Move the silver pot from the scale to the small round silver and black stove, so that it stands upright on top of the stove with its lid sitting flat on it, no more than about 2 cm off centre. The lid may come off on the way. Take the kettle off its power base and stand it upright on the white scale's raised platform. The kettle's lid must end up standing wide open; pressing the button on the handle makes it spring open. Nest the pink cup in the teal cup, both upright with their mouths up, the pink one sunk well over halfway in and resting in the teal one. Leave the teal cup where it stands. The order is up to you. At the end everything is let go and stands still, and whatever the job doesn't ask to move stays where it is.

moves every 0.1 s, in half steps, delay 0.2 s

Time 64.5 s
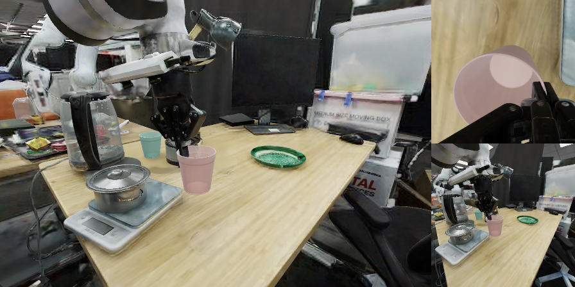C518 R485541354514598490415517550003e411402297

R411464611501404506496
R417474613501404506496
R421478618500404504496
R422484624502404504496
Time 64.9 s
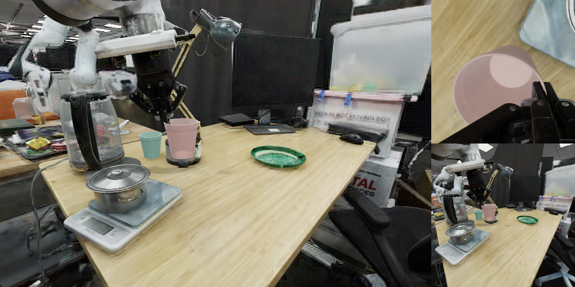C518 R472531373517599499401517498003e404400294

R423492627502404504496
R423500632501404506496
R427504635501404506496
R428504636501404506496
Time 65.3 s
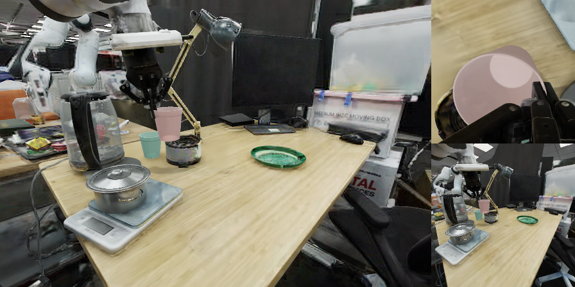C518 R461527390515599506415516450003e403401298

R426504637501404506496
R428504628501410506496
R432502617500416504496
R445500593500434504496
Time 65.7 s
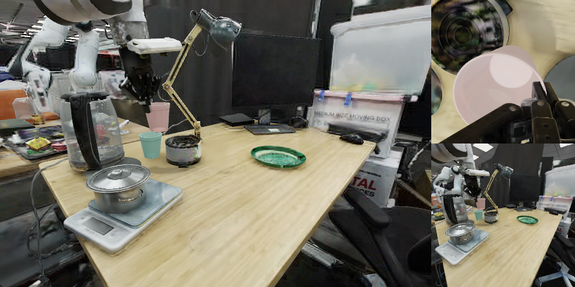C518 R451528408510599513450516415003e405404306

R455498573499450507496
R469498546499470507496
R477496526499484507496
R482496513501492506496
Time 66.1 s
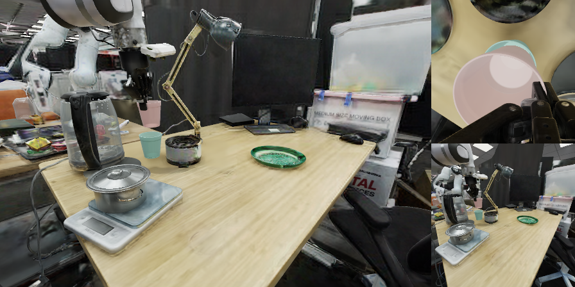C518 R444528422506599515482516403003e408408313

R484496508501496506496
R483494506501496506496
R483494506501498506496
R485494505501498506496
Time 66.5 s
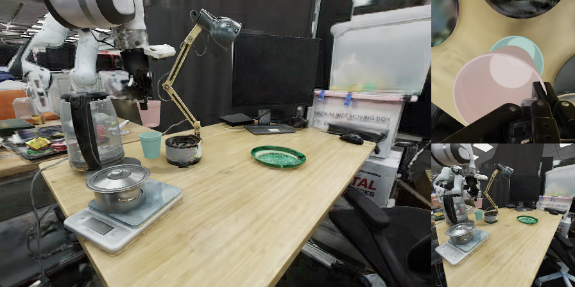C518 R444528423505599515486515402003e409409314

R490496503
R496498500
hold
hold
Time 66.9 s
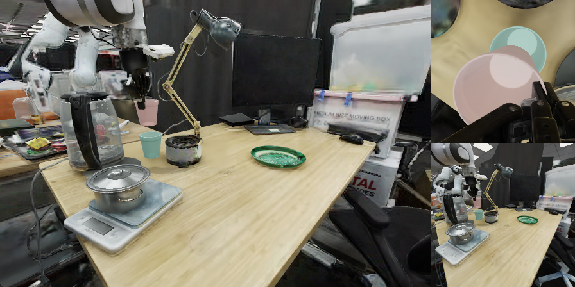C518 R441528424502599515487515402003e408409314

hold
hold
hold
hold
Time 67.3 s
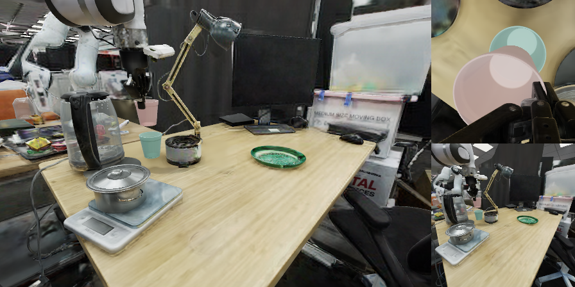C518 R442528424502599515486515402003e409409314

hold
R503524501
R508546503
R510570502
R514586502
R513586505
R512580503
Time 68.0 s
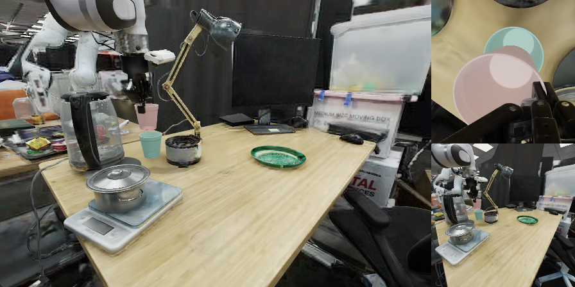C518 R442533424501599514486514402003e410411316

R512566503504500494496
R512554503504498494496
R511542499503498492496
R510536497503498492496
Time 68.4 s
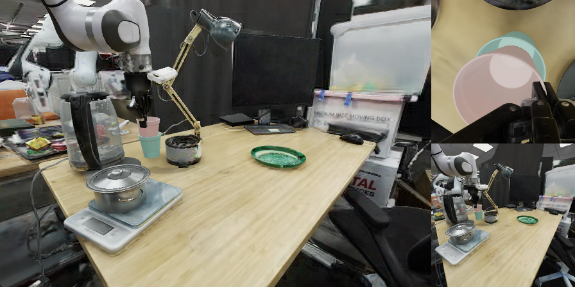C518 R442544424499599514485514402003e414415321

R509528496503498492496
R509522496503498492496
R510518493502498490496
R510516493502498490496
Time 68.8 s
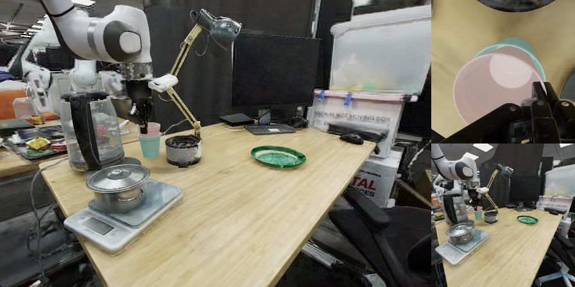C518 R442549424498599515484514402003e415417323

R510512493502498490496
R508512494502498490496
R506510495501498493496
R506510495501498493496
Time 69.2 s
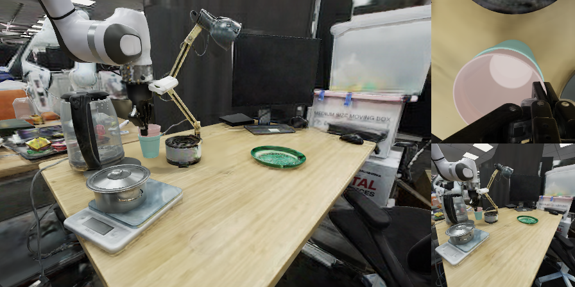C518 R442550424498599515485515402003e415417324

R506510495501498493526
R506510495503498492526
R506508495501498493526
R503506496500500496513
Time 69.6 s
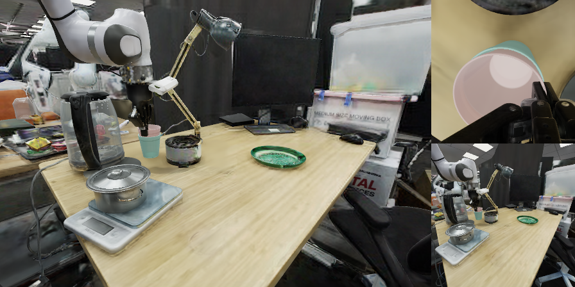C518 R442551424499599515485515402003e415417324

R500482496
R497458495
R505442460499512503505
R513428425498520505505
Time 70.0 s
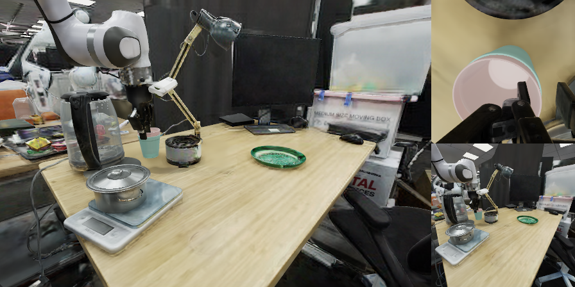C518 R443552423501599515487515402029e415417323

R520432371495532513513
R524442327493540519508
R523452303495546522516
R520458296496546524508
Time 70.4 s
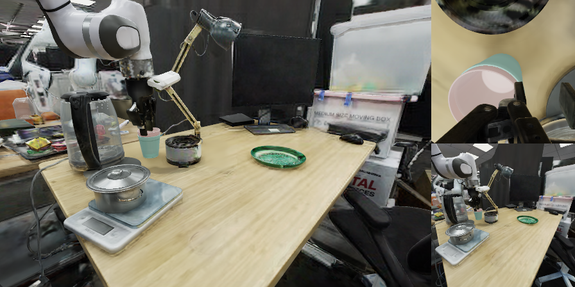C518 R446547419502599516480516403035e414414319

R514462298499544525516
R513464303500544524509
R511470309502542523517
R512476311504542522509
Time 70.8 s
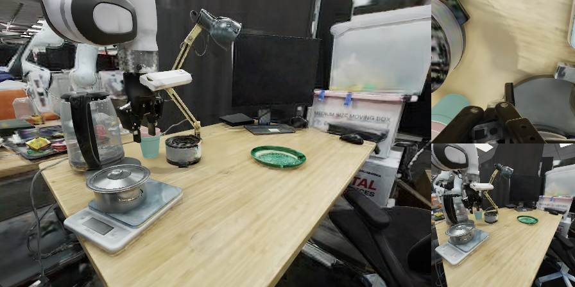C518 R454543388494599514452510413055e410404303

R514486316507542523516
R514494320509544523508
R510502345509538520513
R506506369510534517505
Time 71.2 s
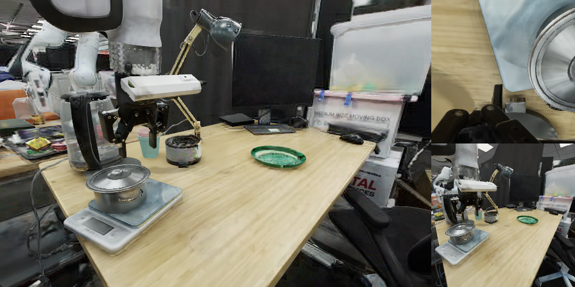C518 R459544360488598516432504427072e405400292

R498502412511524515507
R493498444512516512500
R489488477512508507500
R488482497511504504500
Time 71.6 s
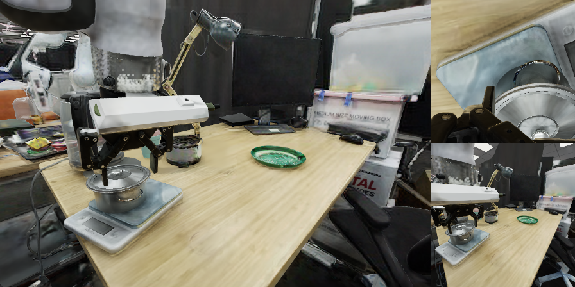C518 R462548339484597520420499441083e404399286

R486480507511500504500
R487478511508500503500
R487478511508500503500
R487478511508498503500
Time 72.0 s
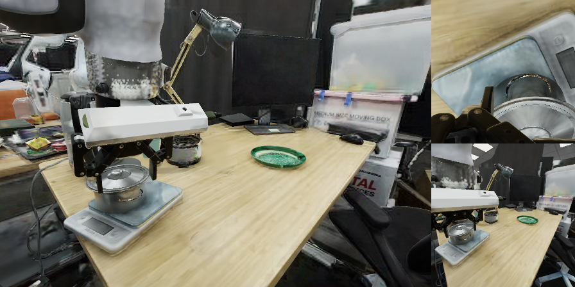C518 R462549336483596522418499443083e404399286

R488478508508498503500
R492482506507498501500
R496490500
R496496497
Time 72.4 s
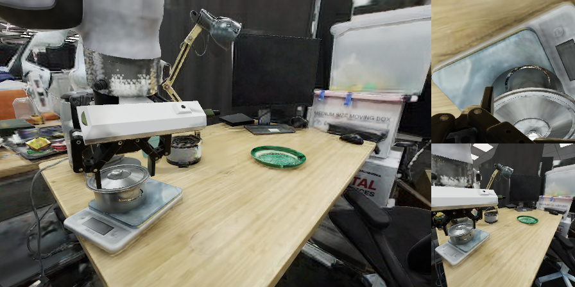C518 R461547337482595524418499443083e403398285

R498502496
R500504500
R503504501
R503504501
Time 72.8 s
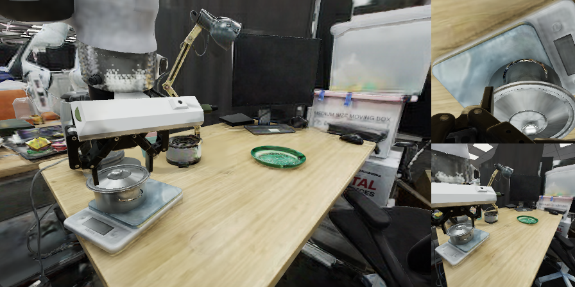C518 R461545337482595526418500442083e401398284

R503504501
R503504501
R503504501
R503504501
R503504501
R512516507498490501500
R520528515498480501500
R516548519498482501500
R511568523496486502500
R505578524496492502500
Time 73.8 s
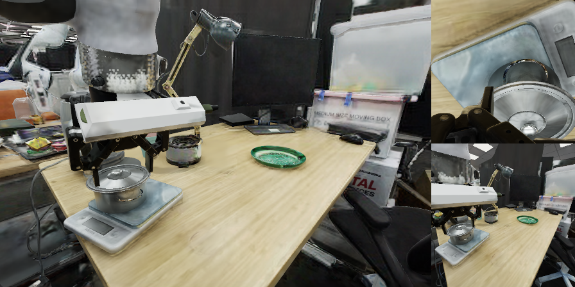C518 R461546337482595526420501440083e401398284

R503582525
R504570522
R506558522
R509542518
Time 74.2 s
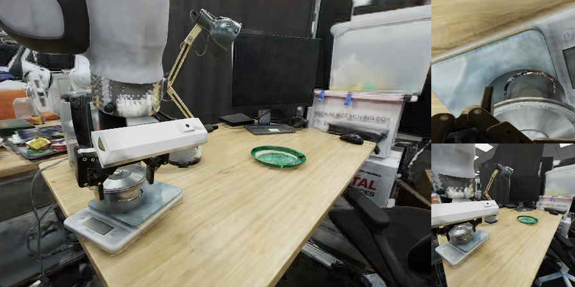C518 R460554339479595525424500435083e410401290

R510530515
R511522513
R510516511
R510514511498500496460
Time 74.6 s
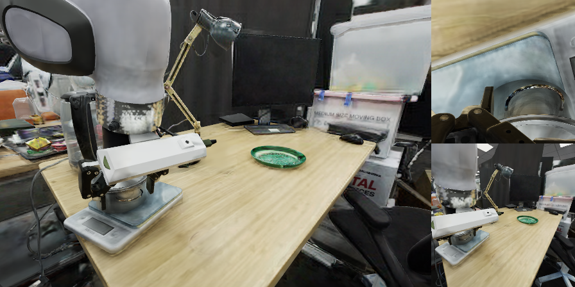C518 R459559340479595524424499435083e414403294

R511514510498500496460
R511514508498500496460
R509514509498500496460
R506514508497500499460
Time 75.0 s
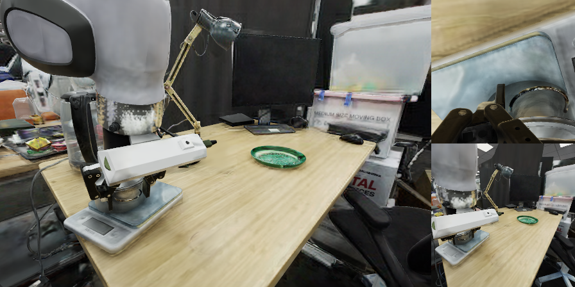C518 R459560341479595524424500435065e415403294

R504514505497500499460
R504514503497500499460
R504514500
R504496500
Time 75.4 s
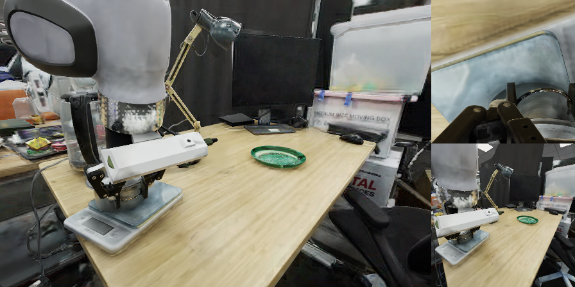C518 R460560342480595524424501435048e415403295

R503478501
R513456532
R521434559498504501490
R531422594498506501490
R534418617499506503490
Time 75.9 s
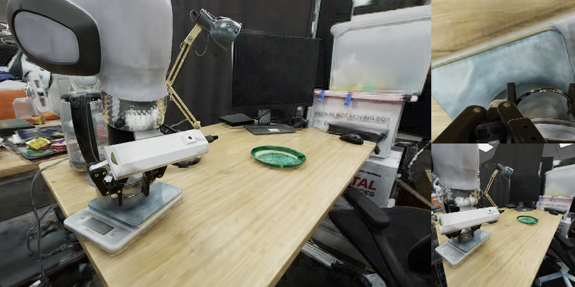C518 R460559343480595524425501434048e415403295

R536420627499506503490
R537426629497506504490
R540438630497508504490
R543450628495508503490
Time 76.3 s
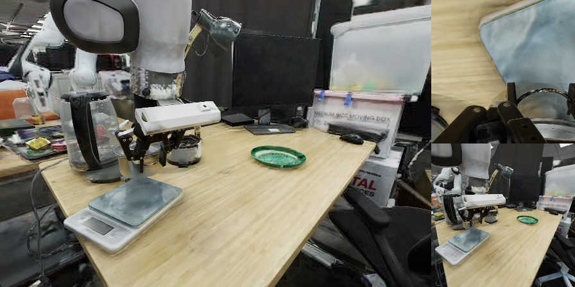C518 R466549363482595526423502436048e414403297

R547462631493508503490
R550470633493506503490
R554478636493506503490
R557484637493508503490
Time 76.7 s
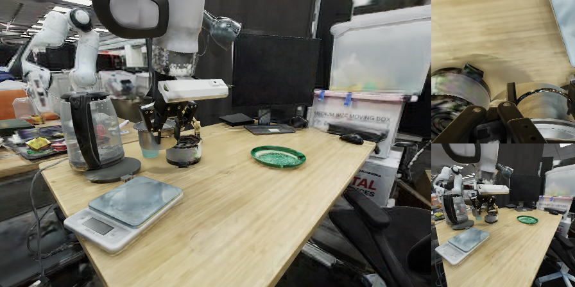C518 R471541384483595527421503439048e416406303

R555494624493508503490
R551502611493506503490
R543506581492506502490
R537504555492504502490
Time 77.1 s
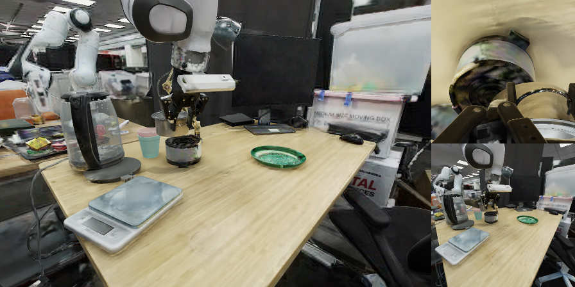C518 R476539405482594528419502441048e422413312

R529498524493504499490
R524490504493504499490
R518484491493502499490
R515480486493502499490
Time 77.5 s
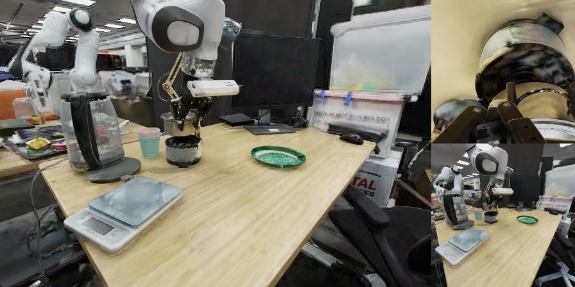C518 R480542415481594528419501442048e426419319

R513480485491502500490
R513482485491502500490
R513484485493502499490
R510488489
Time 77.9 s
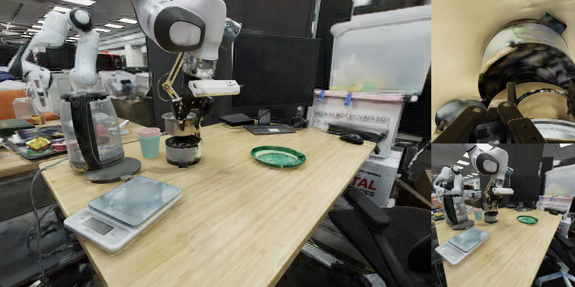C518 R480542416482594527419501442048e427420319

R506492488
R498494492
R496494495
R494494496
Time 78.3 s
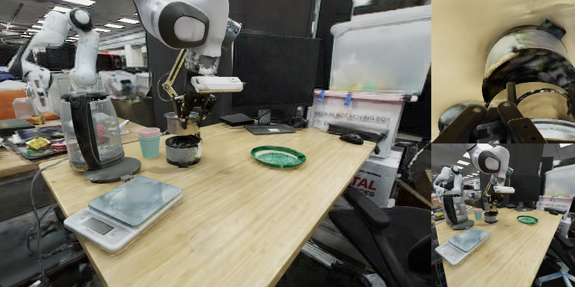C518 R482540414482595525418500442048e427420319

R495494498
R495496498
R496500497
R496502495
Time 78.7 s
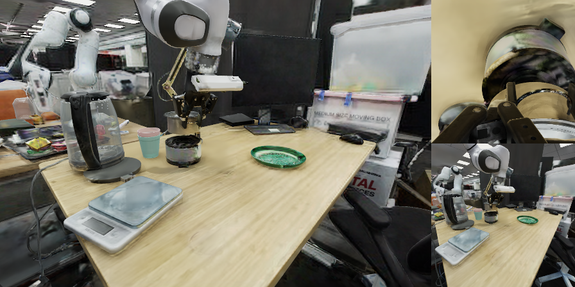C518 R482540414482595525418500442048e427420319

R496504495
R496502497
hold
hold
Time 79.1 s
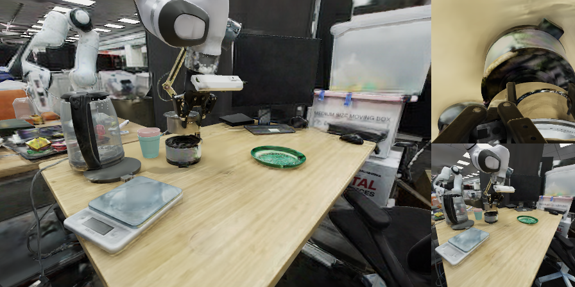C518 R482540414482595525418500442048e427419319

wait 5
R501516502
R502530504
R503546505
R504558509
R506556513
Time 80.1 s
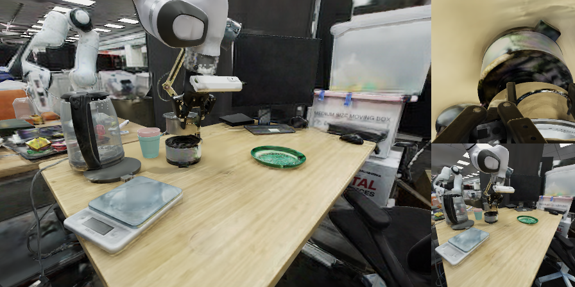C518 R481541413482595524418499442048e427419318

R509550514
R510538515
R510528515
R510522517
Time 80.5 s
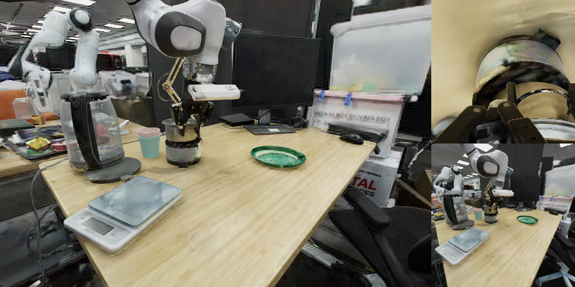C518 R481546412482596524418499443048e428421320

R510520517
R510520517
R510522517
R511522515
R511522515
R510522515504498500527
R510520515504498500527
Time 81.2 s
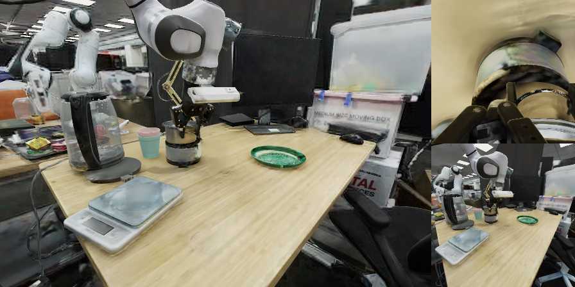C518 R481547412482596524418499443048e428421320

R510520515503498501527
R507516514503500501520
R506510513504500503507
R504504509
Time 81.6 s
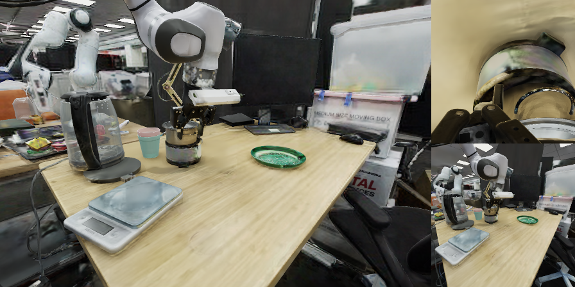C518 R481549413483596524418500443071e429422321

R505478497
R508454489
R500412476498502501500
R485376463
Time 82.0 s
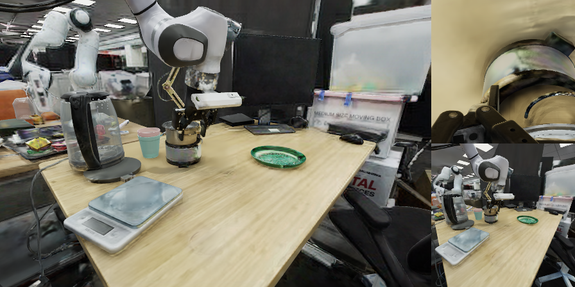C518 R483550415483595525418501443075e430424321

R437354452490506498500
R397346443484512494500
R359358432478516491500
R335372424475518490500
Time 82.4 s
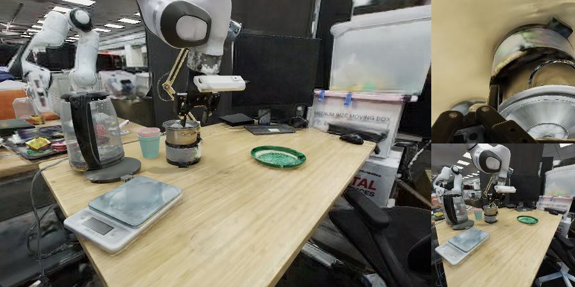C518 R484539415483595527418501443075e428420318

R327390416474518488506
R329406411474518488506
R330426408473520486507
R330440408475520485500
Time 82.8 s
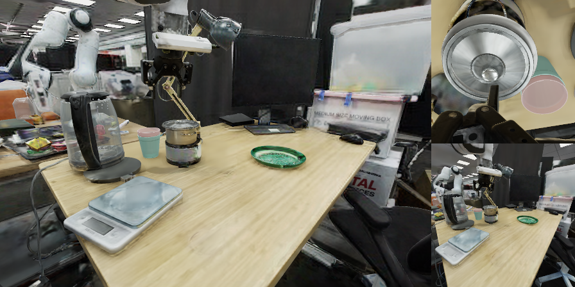C518 R461518413488597520414500449078e411407308

R329460411475520485500
R329472411476520487500
R351484416478520486500
R374490421481518487500
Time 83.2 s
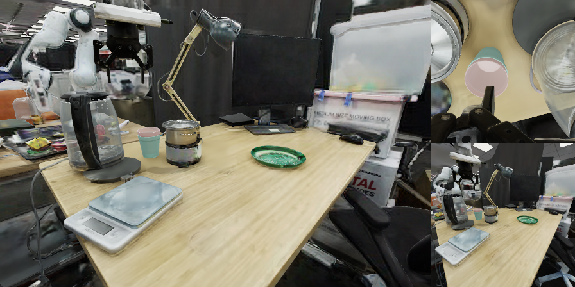C518 R434509407493599510410498456082e398400297

R414494430485514487500
R446496437488512488500
R481496447490510489500
R499494452493508490500
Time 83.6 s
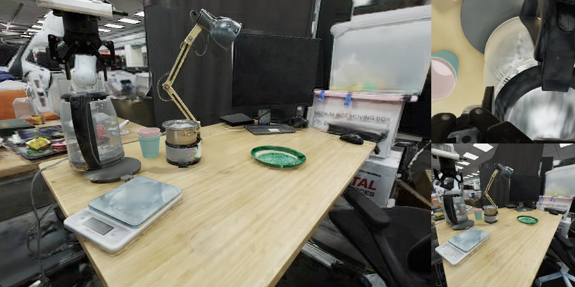C518 R413508402495600503408497461082e392399291

R510494455495506489500
R511492457496506491500
R511492459496506491500
R511490459496506491500
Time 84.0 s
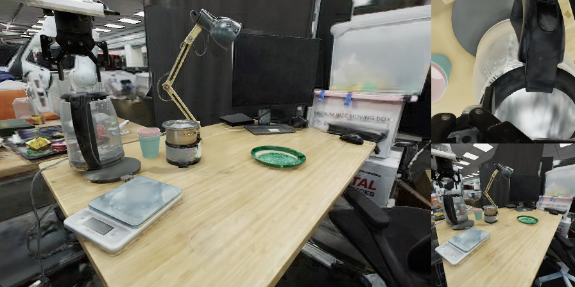C518 R410509401496600502408497462082e391398291

R510490464496506491500
R505488473499504494500
R502492486
R499496494
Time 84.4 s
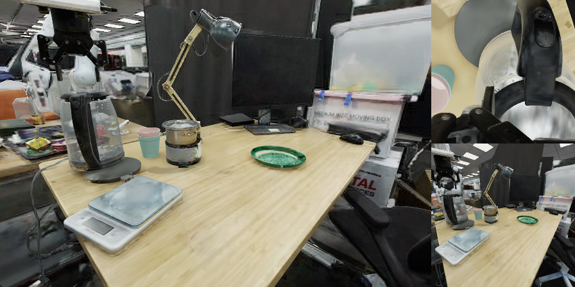C518 R411509397499600500407499464082e390398288

hold
R501504506
R500504509
R500504509
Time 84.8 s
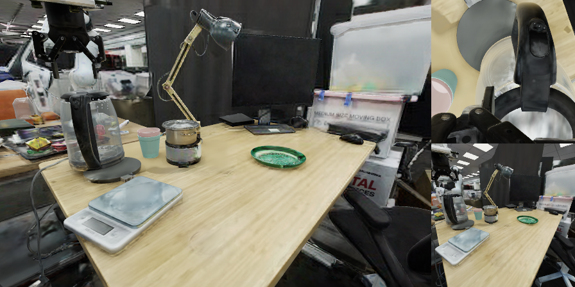C518 R411507395500600500406500465082e389398285

R500504509
R500504509
R500504509
R500504509
R500504509
R499532507
R499560507500502500500
R500586504
R499606498500504500500
R498590496
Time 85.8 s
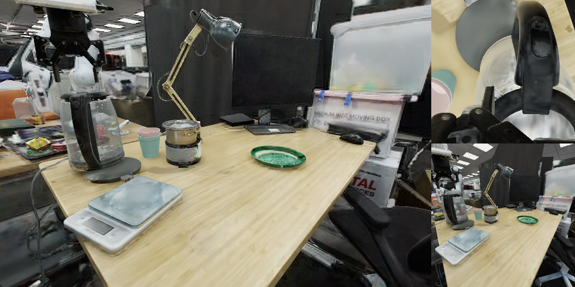C518 R411511396500600500406500465082e390398288

R497568495
R498540496
R498522496
R498508496
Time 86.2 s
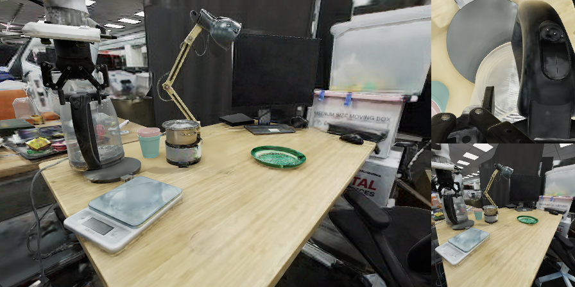C518 R411525396500600499406499466082e393399294

R498504496
R500502496502502499460
R499502494502502499460
R499502494502502499460
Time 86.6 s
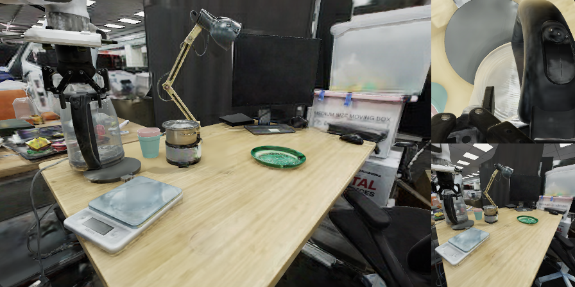C518 R411526396500600499406499466082e393400296

R500502496502500499460
R500502496502500499460
R501500497502500499460
R501500497502500499460
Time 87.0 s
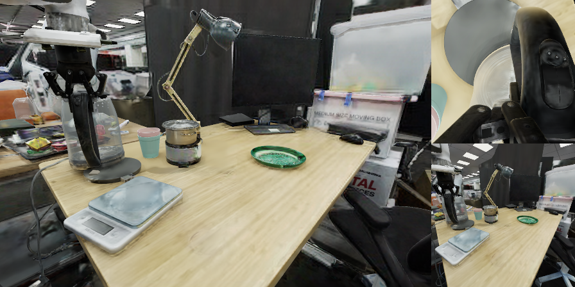C518 R411527396500600499406499467043e393400296

R501500497502500499460
R501478497
R501454497
R501438497
R501420497
R501422497
R501424502
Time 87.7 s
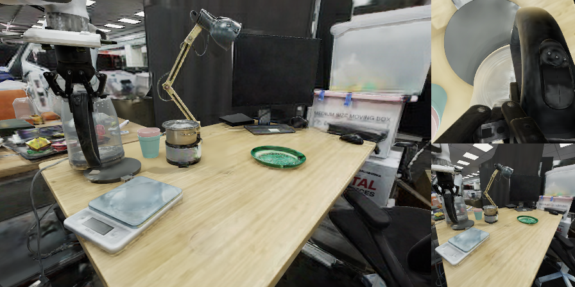C518 R411526395500600499406499467043e393399295

R500434504
R500442504
R500448504
R500448504
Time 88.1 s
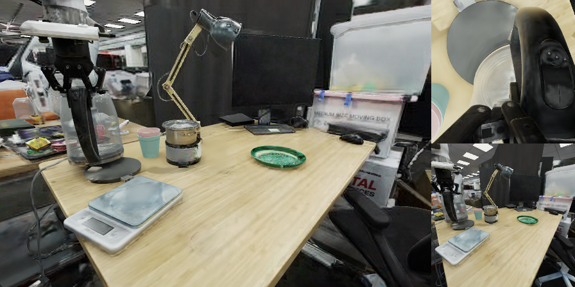C518 R411523395500600498406500466043e392399293

R500452504
R499464503
R498480501
R496498500
